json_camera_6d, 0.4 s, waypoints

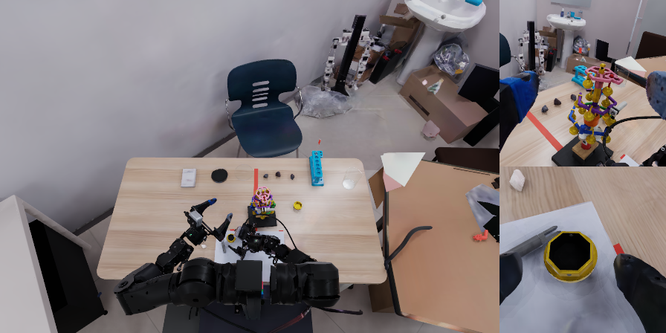R -74 308 1239, -80 2 59, 35 -80 49, 62. L -95 144 1018, 68 -70 23, 70 53 -49, 80. Camera 1249, -2 -53 -85
{"right": {"position": [-0.074, 0.308, 1.239], "rotation": [-0.481, -0.605, -0.634, 0.350, -0.796, 0.494], "gripper": 0.062}, "left": {"position": [-0.095, 0.144, 1.018], "rotation": [-0.218, -0.490, -0.844, 0.698, 0.526, -0.485], "gripper": 0.080}}

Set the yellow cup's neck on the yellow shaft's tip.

{"right": {"position": [-0.080, 0.307, 1.244], "rotation": [-0.481, -0.605, -0.635, 0.350, -0.796, 0.493], "gripper": 0.022}, "left": {"position": [-0.095, 0.144, 1.018], "rotation": [-0.218, -0.489, -0.845, 0.698, 0.527, -0.485], "gripper": 0.080}}
